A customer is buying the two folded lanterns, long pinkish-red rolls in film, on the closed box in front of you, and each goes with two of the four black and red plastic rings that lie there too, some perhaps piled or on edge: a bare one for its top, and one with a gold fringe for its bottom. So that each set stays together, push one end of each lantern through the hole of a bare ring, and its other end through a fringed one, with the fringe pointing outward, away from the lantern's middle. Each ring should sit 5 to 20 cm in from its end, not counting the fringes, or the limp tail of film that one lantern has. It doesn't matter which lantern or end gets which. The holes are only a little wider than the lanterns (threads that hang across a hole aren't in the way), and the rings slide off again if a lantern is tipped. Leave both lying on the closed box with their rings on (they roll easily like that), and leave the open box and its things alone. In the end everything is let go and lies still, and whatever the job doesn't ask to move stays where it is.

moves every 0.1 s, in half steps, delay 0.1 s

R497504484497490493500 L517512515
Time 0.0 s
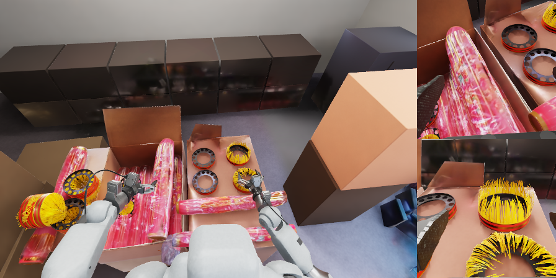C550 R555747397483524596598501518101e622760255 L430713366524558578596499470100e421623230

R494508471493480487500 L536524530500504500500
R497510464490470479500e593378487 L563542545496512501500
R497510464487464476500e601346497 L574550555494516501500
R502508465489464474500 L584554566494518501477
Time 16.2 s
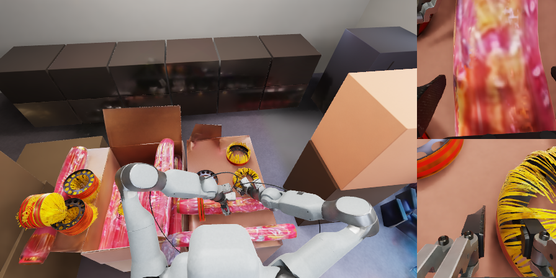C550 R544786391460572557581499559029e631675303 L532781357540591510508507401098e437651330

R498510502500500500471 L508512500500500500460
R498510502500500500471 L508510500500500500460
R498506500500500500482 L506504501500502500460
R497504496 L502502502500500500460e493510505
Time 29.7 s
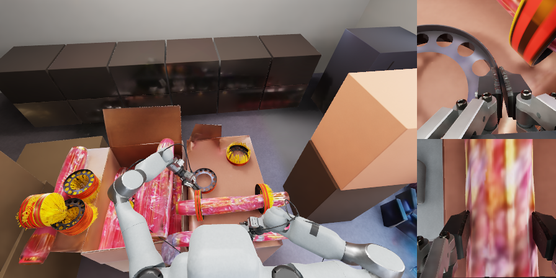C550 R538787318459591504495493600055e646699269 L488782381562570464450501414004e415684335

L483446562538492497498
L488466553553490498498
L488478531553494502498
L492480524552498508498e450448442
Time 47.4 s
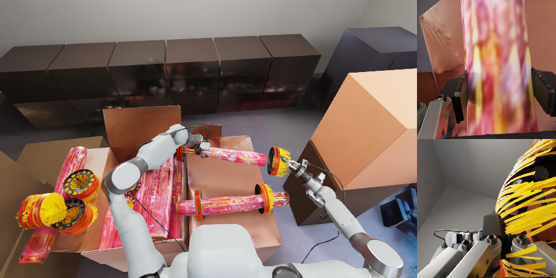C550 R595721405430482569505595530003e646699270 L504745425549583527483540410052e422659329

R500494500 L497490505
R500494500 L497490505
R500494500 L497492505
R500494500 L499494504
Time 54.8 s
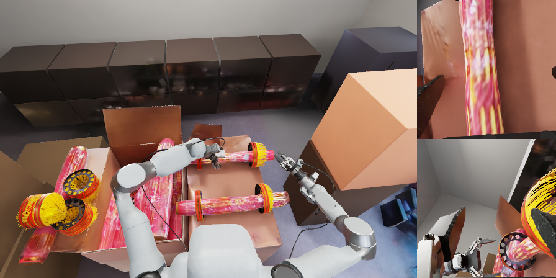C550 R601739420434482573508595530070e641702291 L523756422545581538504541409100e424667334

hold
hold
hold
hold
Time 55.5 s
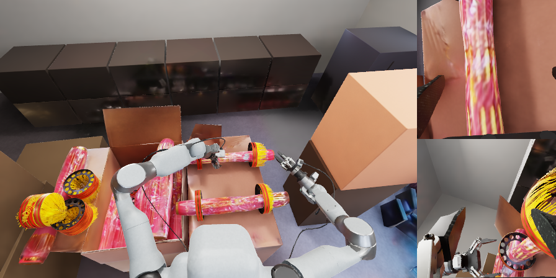C550 R601739420434482573508595530070e641702291 L523756422545581538504541409100e424667334

done
